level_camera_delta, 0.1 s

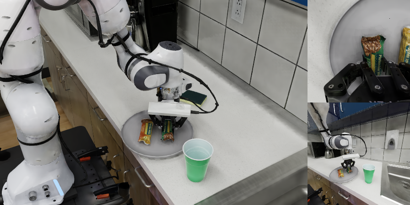R 44 796 912, 0 100 0, -100 0 10, 33. Camera 818, -1 59 81, 100 1 0

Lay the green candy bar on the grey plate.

R500500500500500500473
